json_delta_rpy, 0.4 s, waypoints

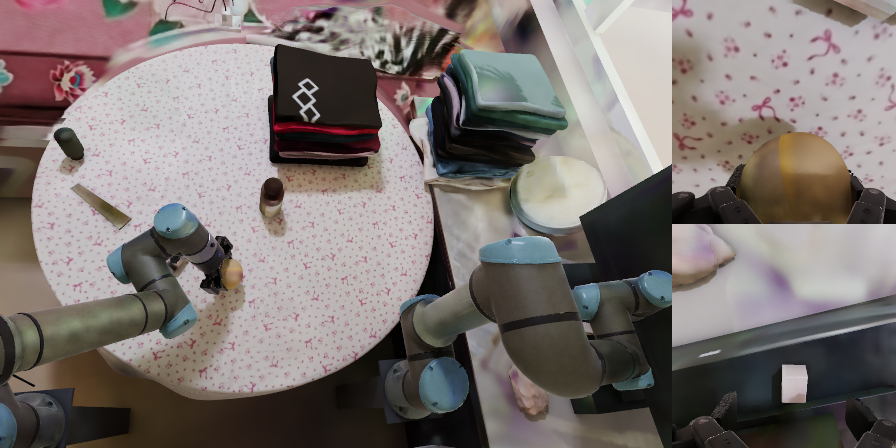R 112 -964 166, -9 -33 -94, 96 -26 0, 87. L 329 28 32, -9 -33 -94, 97 -26 0, 75. Camera -8 2 1128, 39 -24 -89, -10 -97 21

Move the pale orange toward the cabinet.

{"right": {"position": {"x": -0.1, "y": 0.1, "z": -0.1}, "rotation": {"roll": -0.1, "pitch": 0.0, "yaw": 0.0}, "grip": 1.00}, "left": {"position": {"x": -0.3, "y": 1.0, "z": -16.6}, "rotation": {"roll": 0.1, "pitch": 0.2, "yaw": 0.2}, "grip": 0.41}}
